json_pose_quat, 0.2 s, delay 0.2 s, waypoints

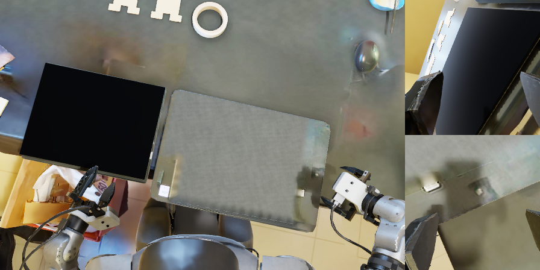R 148 -342 77, 35 35 -87, 84 -53 12, 80. L 157 217 81, 86 -37 -35, -48 -34 -81, 72. Camera 159 13 868, 13 -4 -99, 1 -100 4
{"right": {"position": [0.148, -0.342, 0.077], "rotation": [0.069, -0.840, -0.478, -0.247], "gripper": 0.080}, "left": {"position": [0.157, 0.217, 0.081], "rotation": [0.177, -0.615, 0.544, -0.542], "gripper": 0.072}}

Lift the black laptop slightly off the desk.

{"right": {"position": [0.148, -0.367, 0.057], "rotation": [0.053, -0.815, -0.559, -0.141]}, "left": {"position": [0.142, 0.211, 0.046], "rotation": [0.246, -0.490, 0.611, -0.571], "gripper": 0.065}}
